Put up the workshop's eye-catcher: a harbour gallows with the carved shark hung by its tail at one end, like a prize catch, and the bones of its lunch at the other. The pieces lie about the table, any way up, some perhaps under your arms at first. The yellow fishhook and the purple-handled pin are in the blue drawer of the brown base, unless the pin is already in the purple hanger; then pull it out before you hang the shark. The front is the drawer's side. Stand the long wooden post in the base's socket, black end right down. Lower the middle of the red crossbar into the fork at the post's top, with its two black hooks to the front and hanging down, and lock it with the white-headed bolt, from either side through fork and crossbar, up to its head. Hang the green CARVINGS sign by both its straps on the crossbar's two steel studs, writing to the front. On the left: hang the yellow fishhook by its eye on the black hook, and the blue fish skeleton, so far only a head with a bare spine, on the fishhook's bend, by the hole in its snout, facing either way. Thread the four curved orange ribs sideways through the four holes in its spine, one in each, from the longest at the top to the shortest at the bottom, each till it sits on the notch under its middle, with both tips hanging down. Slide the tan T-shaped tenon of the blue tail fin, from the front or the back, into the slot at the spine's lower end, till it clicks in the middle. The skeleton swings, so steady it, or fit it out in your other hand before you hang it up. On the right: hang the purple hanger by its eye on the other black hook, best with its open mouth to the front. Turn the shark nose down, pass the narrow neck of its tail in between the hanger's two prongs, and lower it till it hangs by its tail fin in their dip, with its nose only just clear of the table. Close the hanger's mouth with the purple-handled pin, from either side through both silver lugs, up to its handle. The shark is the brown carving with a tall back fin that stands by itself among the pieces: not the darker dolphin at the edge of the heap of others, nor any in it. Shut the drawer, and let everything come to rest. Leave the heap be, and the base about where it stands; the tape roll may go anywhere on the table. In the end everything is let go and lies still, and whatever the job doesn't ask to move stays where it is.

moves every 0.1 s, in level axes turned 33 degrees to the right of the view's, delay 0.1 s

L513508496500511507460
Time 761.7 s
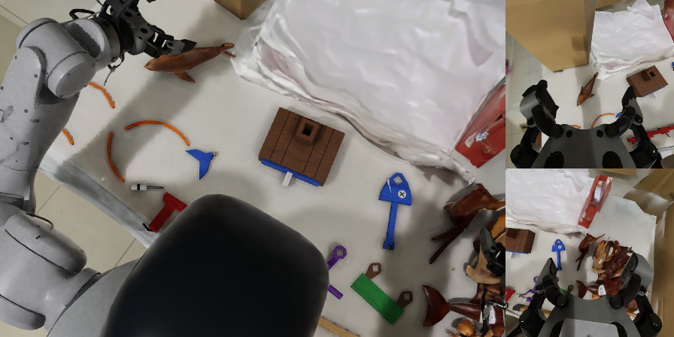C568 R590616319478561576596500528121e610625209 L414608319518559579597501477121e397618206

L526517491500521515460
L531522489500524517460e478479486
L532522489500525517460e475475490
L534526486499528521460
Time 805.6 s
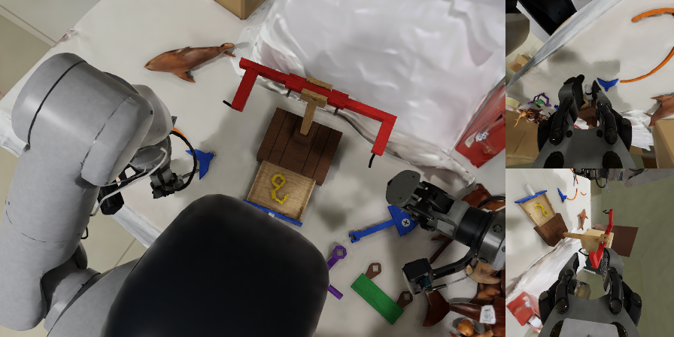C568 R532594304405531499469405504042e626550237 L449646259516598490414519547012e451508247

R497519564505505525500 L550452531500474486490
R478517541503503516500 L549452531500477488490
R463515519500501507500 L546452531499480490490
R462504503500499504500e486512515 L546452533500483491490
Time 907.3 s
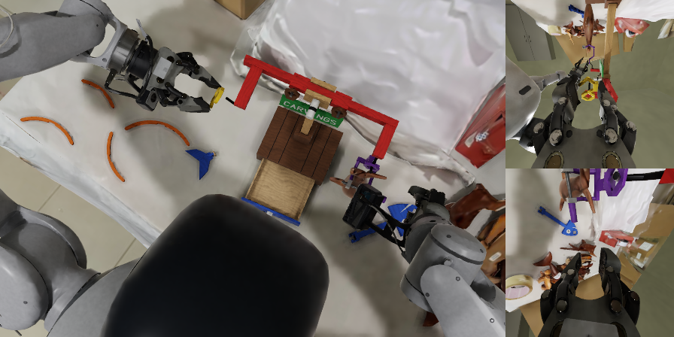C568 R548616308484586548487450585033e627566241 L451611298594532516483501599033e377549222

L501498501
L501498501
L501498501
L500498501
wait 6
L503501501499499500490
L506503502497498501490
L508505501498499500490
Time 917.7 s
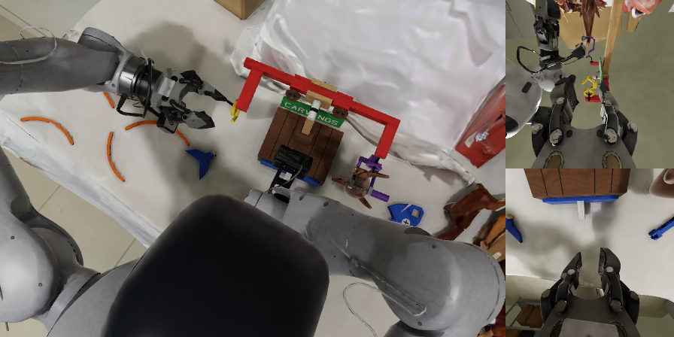C568 R501657278496596526599499517031e557537267 L456625297598505520480503598039e381559236

R562478472e547466480 L556543484490493513500e502509504
R565476478e554466473 L561539486488490517500
R565472497 L567532485484488522500
R562470509 L570527486482486525500
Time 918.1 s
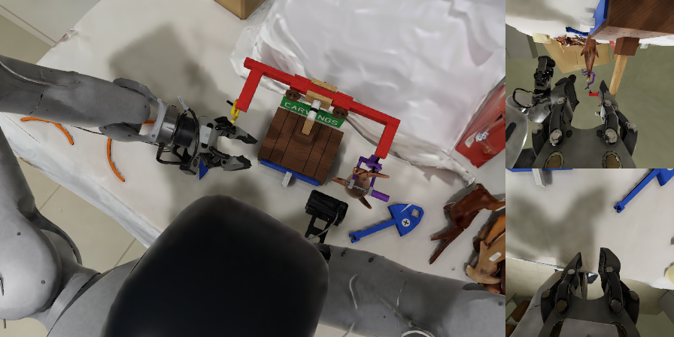C568 R526648268496597525598499518031e576525259 L477645293589533532463511592038e384563241

R558468526500503501500 L574520485482486527500e527524534
R554468535500503501500 L575520484481486529500e536562534
R551468542502503501500 L579519488480482529500e564585541
R549469544502503501500 L588518487478481529500e604573553
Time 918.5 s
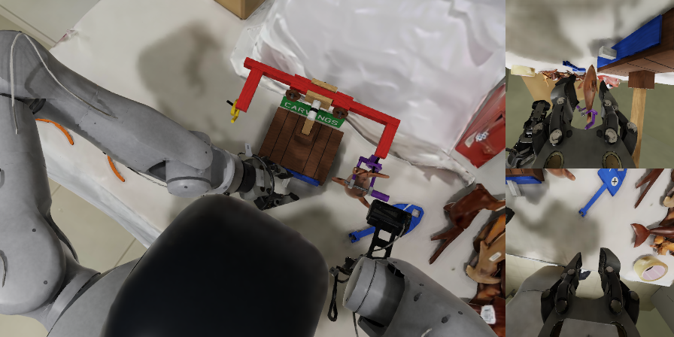C568 R549636278496597524598499519031e598516241 L500657291558573537439509579038e398571254

R543473538 L587512490479481524500e619549547
R538476534e516501480 L583506492483485519500e618525531
R529482525e514504488 L561503498490492512500
R522486521 L538505505494494509500
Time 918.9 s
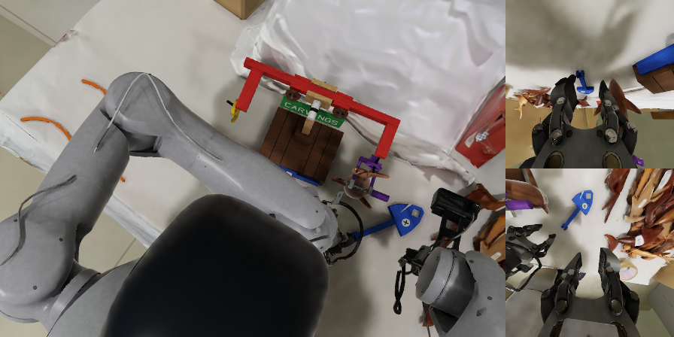C568 R565626292497597525599499517031e605514229 L529662288522594524421503562038e436588269

R512493511 L519502505498497505500
R504497504 L507499502e510505498
Le501507498
hold
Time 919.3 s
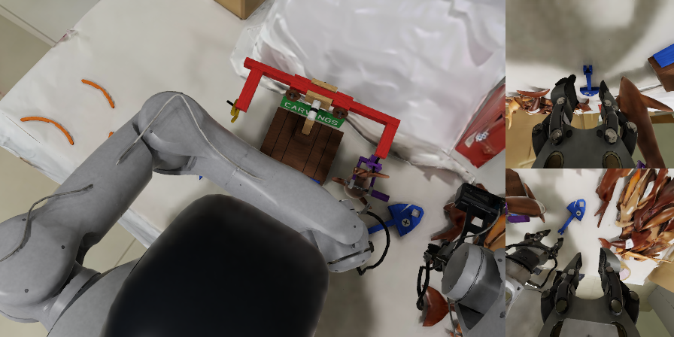C568 R570623297496597526599500516031e607514228 L536663289515596522419499559038e449588270

R500501498
R500501498
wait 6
L501511503
L503522505500499500500
L503526503
